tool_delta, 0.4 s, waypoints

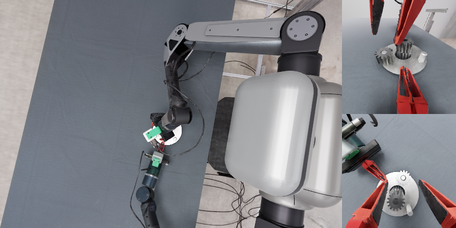R -57 851 -21, -41 88 -26, -52 1 85, 60. L -40 910 -82, 31 33 89, 95 -2 -33, 0. Camera 925, 0 100 7, 100 0 0

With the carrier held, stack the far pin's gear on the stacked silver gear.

R496500537497500505501 L484501499502496501500
